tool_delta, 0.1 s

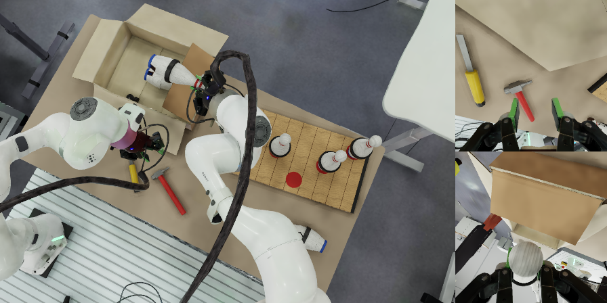R -98 1010 374, -45 67 58, -42 42 -81, 26. L -251 1151 188, 31 94 -17, 91 -23 36, 46. Camera 1262, -1 99 17, 100 1 0

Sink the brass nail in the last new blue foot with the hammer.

R500500500500500500474 L473493520509511491499
